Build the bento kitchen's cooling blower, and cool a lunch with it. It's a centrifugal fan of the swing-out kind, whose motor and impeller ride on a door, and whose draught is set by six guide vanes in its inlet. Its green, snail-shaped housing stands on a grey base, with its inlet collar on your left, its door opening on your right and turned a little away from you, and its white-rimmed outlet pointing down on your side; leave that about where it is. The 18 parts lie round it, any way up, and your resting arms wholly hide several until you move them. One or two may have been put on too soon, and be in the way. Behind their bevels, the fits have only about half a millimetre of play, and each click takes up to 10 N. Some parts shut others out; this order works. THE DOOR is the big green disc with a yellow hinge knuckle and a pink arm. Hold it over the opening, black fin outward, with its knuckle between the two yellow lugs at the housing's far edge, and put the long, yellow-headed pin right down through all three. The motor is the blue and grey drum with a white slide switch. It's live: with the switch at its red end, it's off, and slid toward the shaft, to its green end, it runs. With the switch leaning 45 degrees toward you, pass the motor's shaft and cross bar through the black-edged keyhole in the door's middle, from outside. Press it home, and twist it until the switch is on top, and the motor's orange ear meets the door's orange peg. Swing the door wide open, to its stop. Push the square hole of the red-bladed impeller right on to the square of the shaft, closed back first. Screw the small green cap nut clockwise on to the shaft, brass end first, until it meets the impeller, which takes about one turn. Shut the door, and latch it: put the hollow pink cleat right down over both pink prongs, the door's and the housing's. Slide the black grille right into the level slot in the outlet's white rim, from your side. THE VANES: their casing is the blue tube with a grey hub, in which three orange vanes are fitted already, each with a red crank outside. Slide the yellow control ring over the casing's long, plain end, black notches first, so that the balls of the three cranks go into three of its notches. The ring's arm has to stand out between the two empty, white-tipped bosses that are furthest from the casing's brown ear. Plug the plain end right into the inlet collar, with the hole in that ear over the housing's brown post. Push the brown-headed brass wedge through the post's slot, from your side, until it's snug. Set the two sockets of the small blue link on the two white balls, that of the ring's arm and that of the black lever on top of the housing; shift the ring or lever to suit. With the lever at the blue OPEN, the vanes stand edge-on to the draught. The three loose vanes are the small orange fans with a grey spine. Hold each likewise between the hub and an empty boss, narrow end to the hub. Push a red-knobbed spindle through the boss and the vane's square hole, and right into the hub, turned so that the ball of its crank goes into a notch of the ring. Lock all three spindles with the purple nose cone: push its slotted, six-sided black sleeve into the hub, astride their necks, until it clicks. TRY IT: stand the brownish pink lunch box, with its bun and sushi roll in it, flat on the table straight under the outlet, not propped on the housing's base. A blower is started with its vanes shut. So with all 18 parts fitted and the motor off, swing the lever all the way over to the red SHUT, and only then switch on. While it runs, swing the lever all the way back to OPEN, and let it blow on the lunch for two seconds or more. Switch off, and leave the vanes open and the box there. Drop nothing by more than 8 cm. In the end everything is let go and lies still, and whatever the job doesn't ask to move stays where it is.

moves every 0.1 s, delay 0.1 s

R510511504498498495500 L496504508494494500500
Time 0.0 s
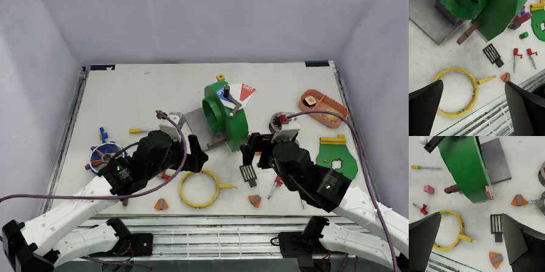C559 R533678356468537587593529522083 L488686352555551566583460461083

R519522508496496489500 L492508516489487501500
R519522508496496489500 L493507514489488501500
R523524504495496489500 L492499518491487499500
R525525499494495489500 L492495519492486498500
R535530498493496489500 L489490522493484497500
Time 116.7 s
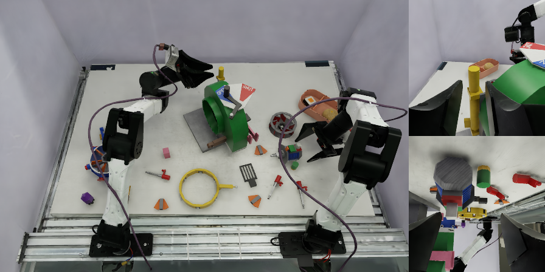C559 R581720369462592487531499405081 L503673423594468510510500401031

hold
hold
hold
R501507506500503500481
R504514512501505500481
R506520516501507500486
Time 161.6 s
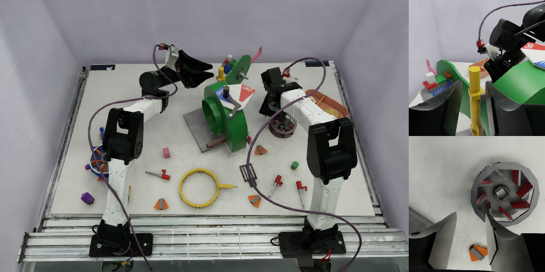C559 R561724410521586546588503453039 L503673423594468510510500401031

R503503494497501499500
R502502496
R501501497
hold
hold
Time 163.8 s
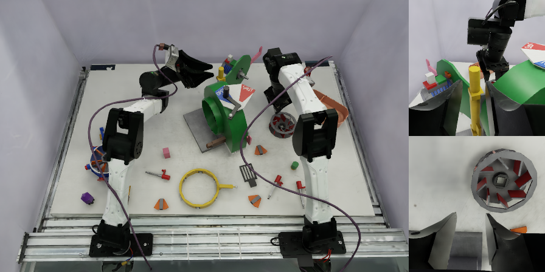C559 R564719416531594515537502407039 L503673423594468510510500401031

R508503497499507500500
R507502497499504500500
R508504498500503500500
R508505500
R508506500
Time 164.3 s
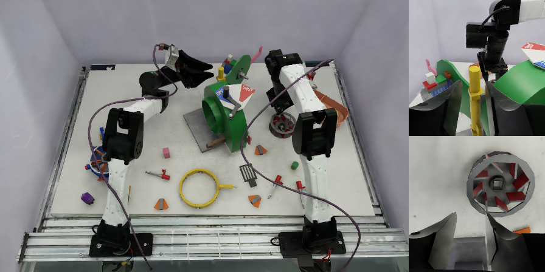C559 R566723415532594510530500405039 L503673423594468510510500401031

R507501504502502500500
R505497505503502500500
R504494504503502501500
R504494504503502500500
R504494503
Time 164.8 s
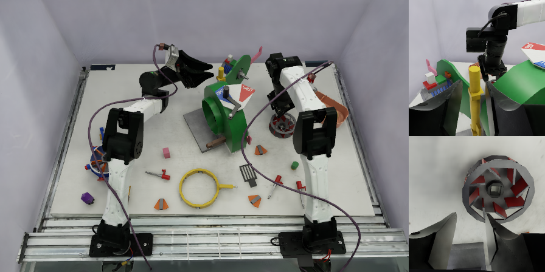C559 R567725415532594509529499404039 L503673423594468510510500401031

R504494503
R504494503
R504494502
R503494502
R502494501
R500494501
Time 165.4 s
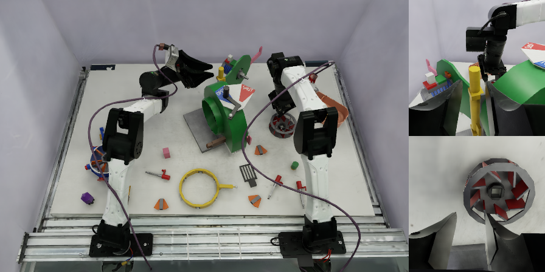C559 R568725415532594509528500404039 L503673423594468510510500401031

R500494501
R500495500
R500495500
R500495500
R500496500
R499498500
hold
R499502499
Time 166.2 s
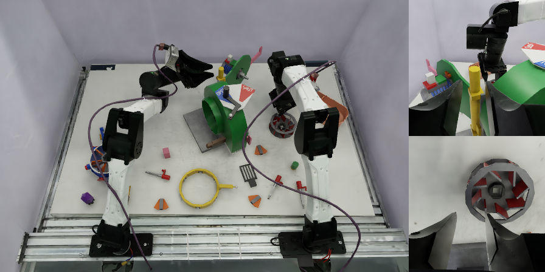C559 R568724416533594511527501404039 L503673423594468510510500401031

hold
hold
R499502499
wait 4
R501506502
R503512504501499501500
R505517504
R506520504
R506509507
R506504509504499501500
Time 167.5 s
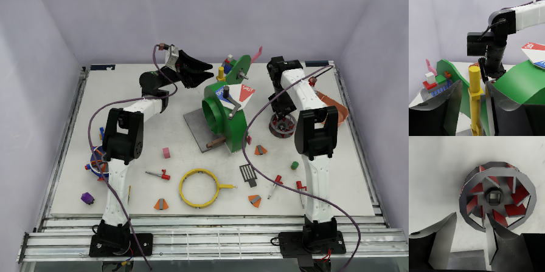C559 R569730415533594508527499404039 L503673423594468510510500401031

R505503508503499501500
R505505506
R506504505
R506506503
R507506501500499500500
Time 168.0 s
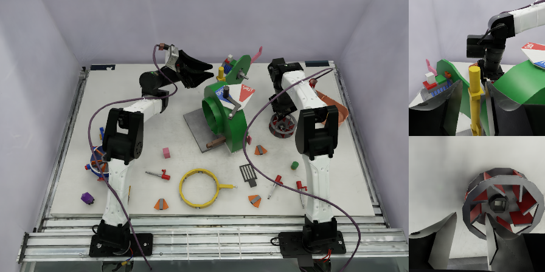C559 R570732416533594510526501404039 L503672423594468510510500401031

R506504501
R505500503
R504499503
R504497503
R504496503
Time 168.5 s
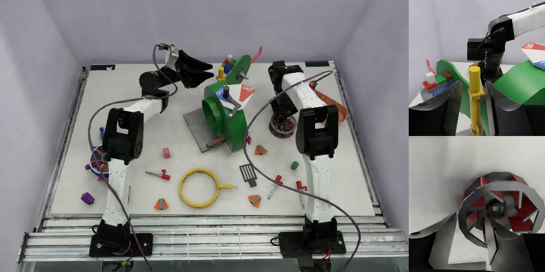C559 R570735415533594509526500403039 L503672423594468510510500401031

R504496503
R504496503
R504496502
R502496502
R500497502
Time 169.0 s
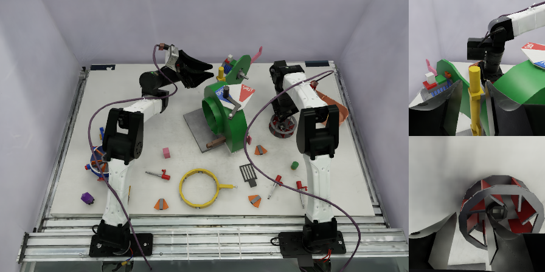C559 R571735416533594509527500404039 L503672423594468510510500401031

R499497501
hold
hold
hold
hold
R499500500499500501461
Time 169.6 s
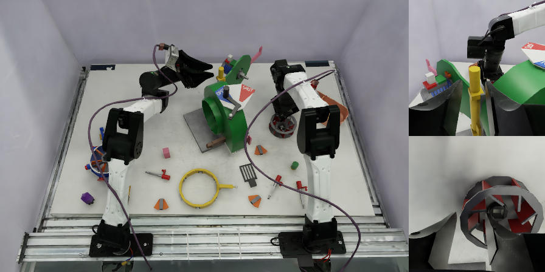C559 R572734416533594510527501404039 L503672423594468510510500401031

R499500500499500501461
R499500500499500501475
R499500500499500501477
R499500500499500500477
R499500500499500500477
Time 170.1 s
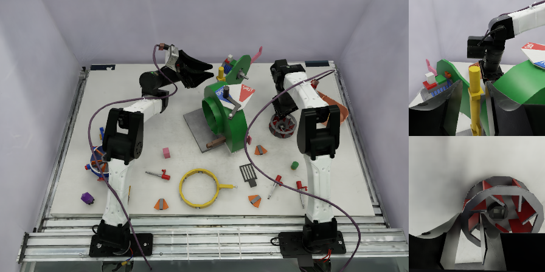C559 R572734416533594511527501404024 L503672423594468510510500401031

R499502498
R500505496
R500500494497500500490
R500494494497500500490
R500489496
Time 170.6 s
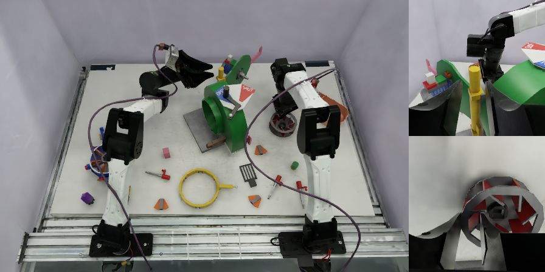C559 R572732416533594511527501404024 L503672423594468510510500401031

R499485500500500501490
R499491500
R500499497
R500502497
R500502499
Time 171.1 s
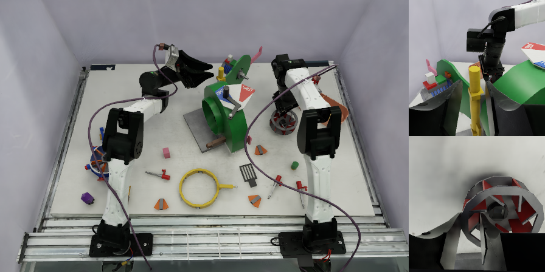C559 R571728416532594511527502404024 L503672423594468510510500401031

hold
hold
hold
hold
hold
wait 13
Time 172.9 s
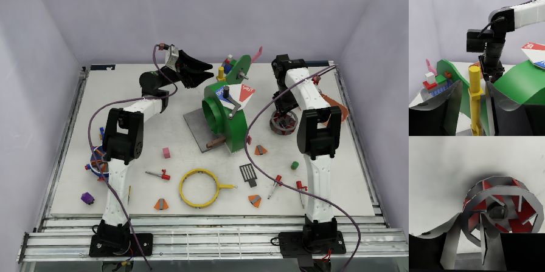C559 R571728416532594510527501404024 L503672423594468510510500401031

hold
R494490510507499503490
R488481521515498507490
R484458521521495508490
R483435516525493509490
R484413505527491508490
R487424504523493506490
R487427498521492506490
